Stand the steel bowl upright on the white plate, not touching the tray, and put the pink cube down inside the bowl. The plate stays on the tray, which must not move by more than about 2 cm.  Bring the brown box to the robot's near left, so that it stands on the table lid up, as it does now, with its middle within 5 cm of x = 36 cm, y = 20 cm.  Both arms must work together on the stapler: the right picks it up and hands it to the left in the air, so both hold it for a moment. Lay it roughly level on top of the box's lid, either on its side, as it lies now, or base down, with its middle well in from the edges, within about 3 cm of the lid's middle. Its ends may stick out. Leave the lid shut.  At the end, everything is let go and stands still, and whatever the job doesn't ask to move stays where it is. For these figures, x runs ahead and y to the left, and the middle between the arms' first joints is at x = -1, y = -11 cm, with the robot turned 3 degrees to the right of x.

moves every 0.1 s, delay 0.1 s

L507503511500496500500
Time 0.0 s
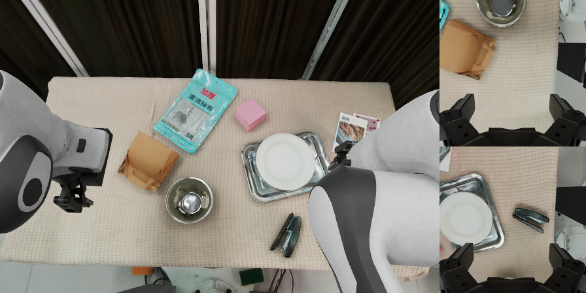C569 R555643282498600501492501400085e548560162 L433647289501600497493497400085e424559174

L513507522500493500500
L520514532500489500492
L525522538499487500492
L527527541498486500495
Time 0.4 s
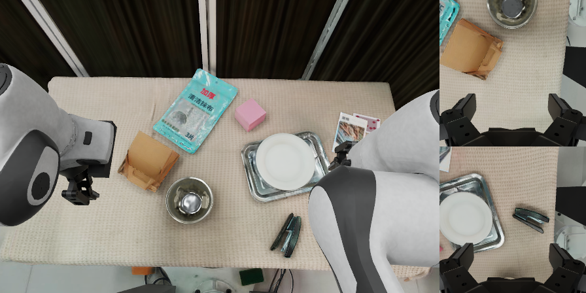C569 R555643282498600501492501400085e548560162 L436649295501600500501500400077e425557179

L521523532497490500500
L520524532497489500496
L520524534498488500500
L523527537499486499500
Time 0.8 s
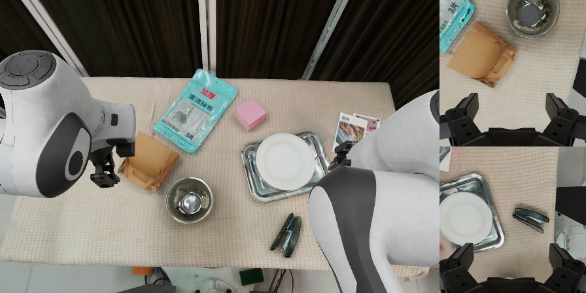C569 R555643282498600501492501400085e548560162 L441655303500600499510499400075e426554191

L518522529499489499500
L518524530499489499495
L518526532499488499495
L521529536499486500500
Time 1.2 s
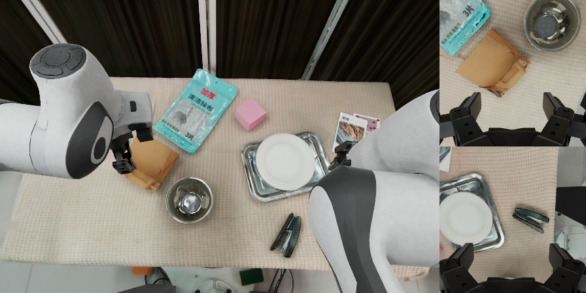C569 R555643282498600501492501400085e548560162 L446661311500600499520499402069e428552202

L517524529498489500500
L518527531498489500495
L517529533499488500495
L518532537500487500500
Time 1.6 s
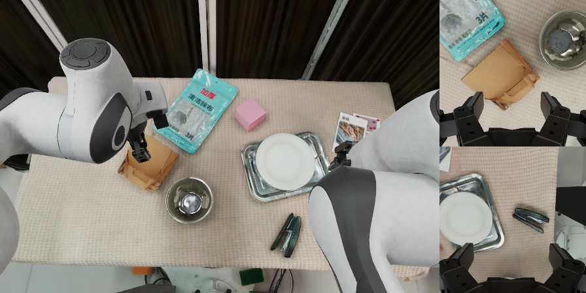C569 R555643282498600501492501400085e548560162 L452667319501600499531499405064e430552214

L513527529499490501500
L514529530499490501500
L515531532499488501500
L518534535500487501500
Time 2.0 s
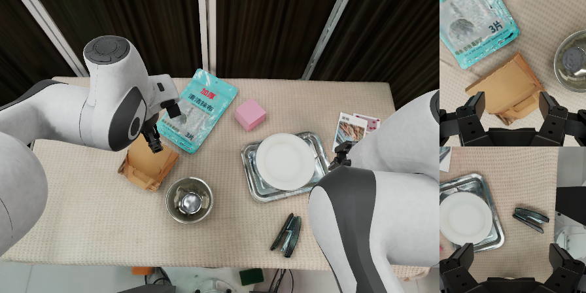C569 R555643282498600501492501400085e548560162 L457675327501600500542499409062e431554227

L514529528499490501500
L515532528499490501500
L515533527500490501500
L516532526500490501500
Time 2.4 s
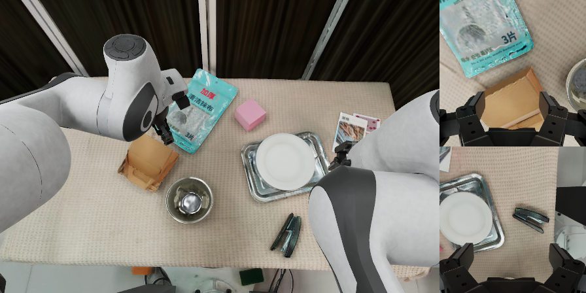C569 R555643282498600501492501400085e548560162 L460682334501600500550499414062e432557236

L516531523500491501500
L513525519500493501500
L509522515500494501500
L506520513500494501500
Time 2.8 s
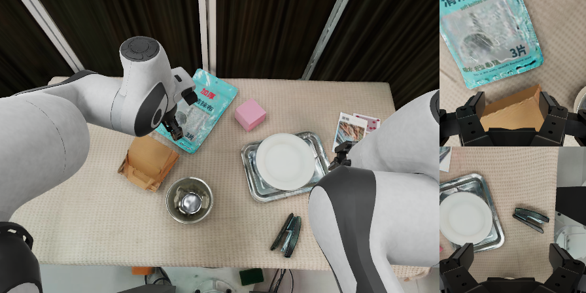C569 R555643282498600501492501400085e548560162 L464689339501600500557499418062e433561245

L504518511500495501500
L504517509500496501500
L503516508500496501500
L503516508500496501500
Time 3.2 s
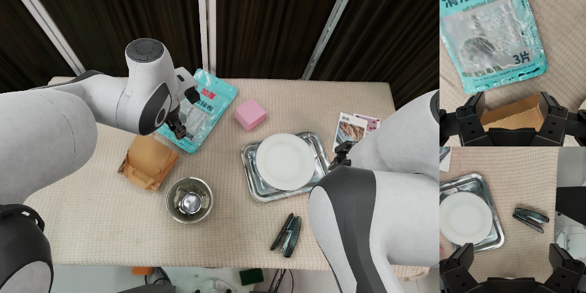C569 R555643282498600501492501400085e548560162 L465692341501600499560499420062e433563249

L503516508500496501500
L503515508501497502500
L502512507
L502510505
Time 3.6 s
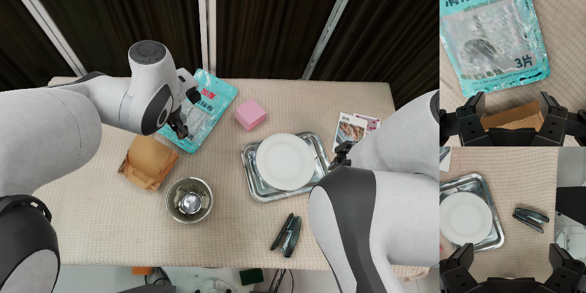C569 R555643282498600501492501400085e548560162 L465695342501600500563499422062e434564251

L501507505
L501506504
L500506504
L500506504
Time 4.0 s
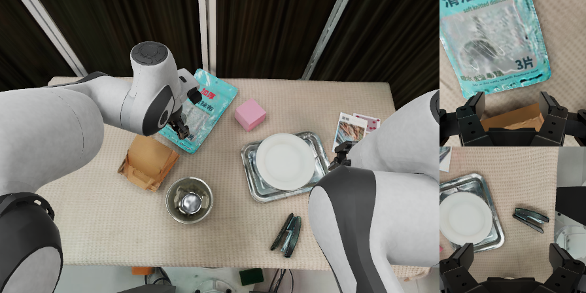C569 R555643282498600501492501400085e548560162 L465696342500600500563500422062e434565251

L501506503
L501505503
L501503502
hold
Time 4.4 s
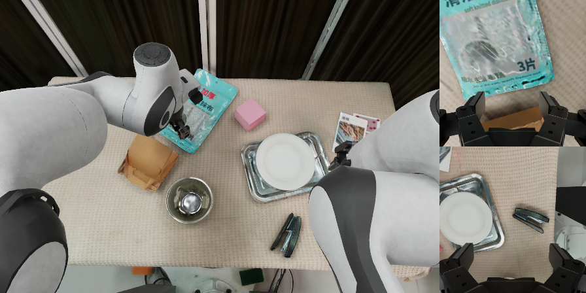C569 R555643282498600501492501400085e548560162 L466697343499600500563500423062e435566252

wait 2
L499498499
L499499499
L499499498
L500499498
L500499498
L500499498
L500499498
L500499498
L500499498
L500499498
L500499498
L500499498
L500499498
L493502501499496499500
L487506503500493499500
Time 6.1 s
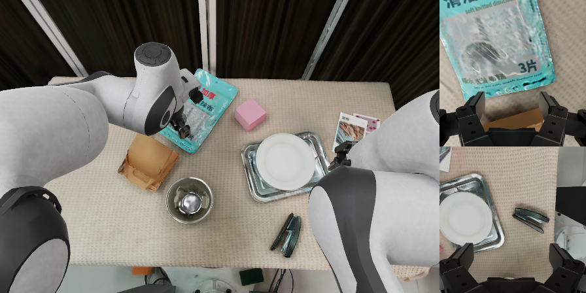C569 R555643282498600501492501400085e548560162 L466697343499600500564501423062e435566253

L487520503500493499500
L489534503500495499500
L493538501
L496537500
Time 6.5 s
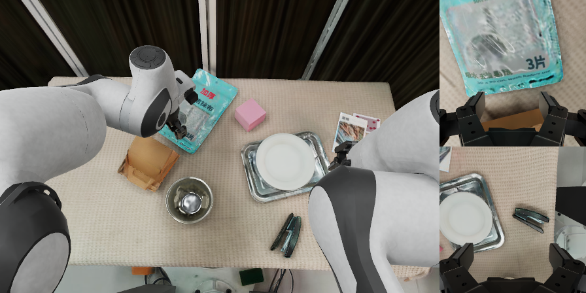C569 R555643282498600501492501400085e548560162 L462701343499600500567501426062e435567254

L493527496
L489517493
L485508489
L482504487
